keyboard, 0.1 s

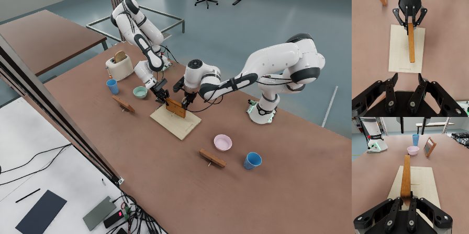R -64 946 846, 59 70 -40, -56 0 -83, 22. L 77 830 725, -4 99 13, 60 -8 79, 66. Camera 1056, -1 80 60, 100 1 0

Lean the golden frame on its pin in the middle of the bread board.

R> a1 f3 s1 i1 l1 x22 L> d1 x1
